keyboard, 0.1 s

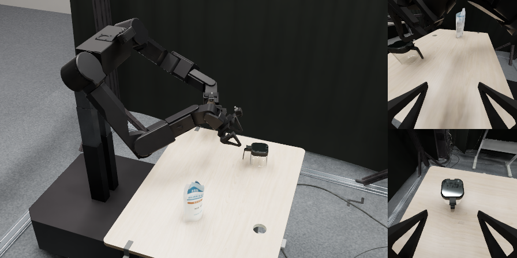R 192 1082 1519, 76 64 -11, -15 0 -99, 99. L 77 1130 1686, -3 35 -94, -100 0 3, 98. Camera 1214, 0 56 83, 100 0 0

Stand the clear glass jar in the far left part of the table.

esc
